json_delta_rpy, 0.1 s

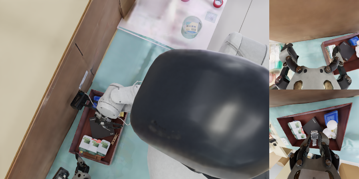R 340 18 129, 23 22 -95, -2 -97 -23, 24. L 361 256 182, 82 -9 -57, -13 -99 -2, 120. Camera 162 71 1287, 8 -18 -98, -91 -41 0

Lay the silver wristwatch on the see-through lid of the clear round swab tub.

{"right": {"position": {"x": -2.4, "y": -27.8, "z": 1.1}, "rotation": {"roll": 0.0, "pitch": -0.7, "yaw": 2.3}, "grip": 0.08}}
